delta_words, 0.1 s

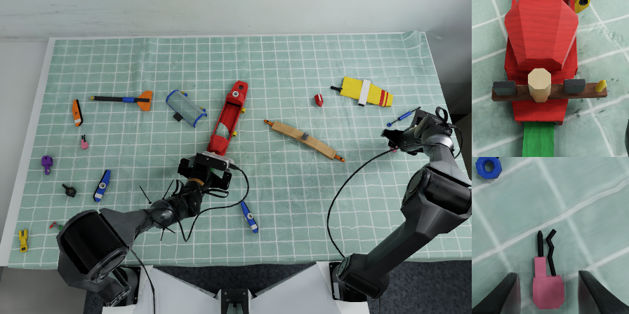R 506 904 385, 11 96 25, 91 0 -41, 34. L -71 885 310, 22 69 68, 95 1 -32, 97. Camera 928, 0 93 36, 100 0 0

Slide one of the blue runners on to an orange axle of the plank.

R left 1 down 9 near 3 tipnear 1 L right 0 tipaway 0
